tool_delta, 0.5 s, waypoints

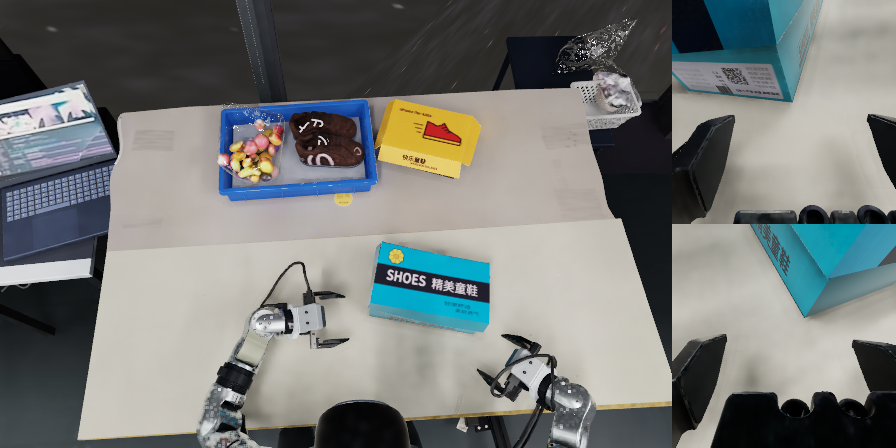R 301 1012 183, -58 57 59, 60 -19 77, 83. L -4 1014 257, 91 38 16, 8 20 -98, 82. Camera 1063, -1 91 42, 100 2 0

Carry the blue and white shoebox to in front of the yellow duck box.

R499499500500500501501 L498501499500499499501
